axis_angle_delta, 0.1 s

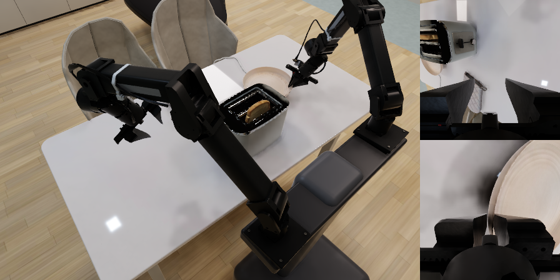R 414 -393 52, 35 33 -88, 63 61 48, 8. L 404 317 295, -5 -49 -87, 4 87 -50, 50. Camera -118 551 911, 48 -41 -77, -65 -76 -1

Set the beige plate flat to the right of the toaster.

right position: -0.2 0.3 -1.4; rotation: 0.28 0.96 0.05 0.6; gripper: 0.0
left position: 0.0 0.0 0.0; rotation: 0.86 0.51 0.06 0.1; gripper: 5.0
